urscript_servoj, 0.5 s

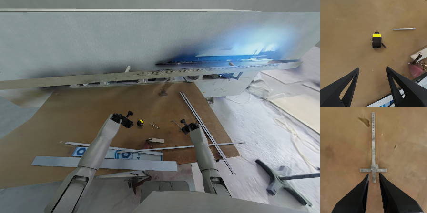R joints -7 0 -3 71 44 -39 48, 595 -192 30, 36 23 -90, 55 -84 0, 25. L joints 10 33 -13 -82 -11 50 49, 604 348 148, 34 -22 -92, -57 -82 -1, 69. Torso joints -275. Base. Camera 159 59 912, 65 0 -76, 0 -100 0
servoj([-0.1299, -0.0025, -0.0500, 1.2385, 0.7637, -0.6822, 0.8357]) # right
rq_move(183) # right
servoj([0.1738, 0.5741, -0.2195, -1.4227, -0.1866, 0.8773, 0.8528]) # left
rq_move(60) # left
set_torso([-0.275])
set_base([0.000, 0.000, 0.0000])

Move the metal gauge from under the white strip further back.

servoj([-0.0450, -0.0736, -0.0229, 1.5272, 0.7913, -0.8236, 1.0131]) # right
rq_move(181) # right
rq_move(57) # left
set_base([0.000, 0.000, -0.0005])
